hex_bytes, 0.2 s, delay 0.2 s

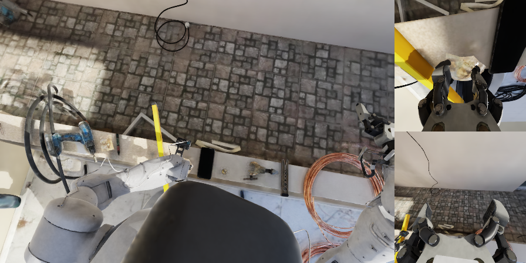R 479 566 218, 9 24 97, 100 2 -9, 120. L -74 1172 138, 5 98 18, 96 0 -27, 43. Camera 1214, 0 97 25, 100 0 0

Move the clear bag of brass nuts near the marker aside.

8008008008008008000007FB7FF84D806807802871
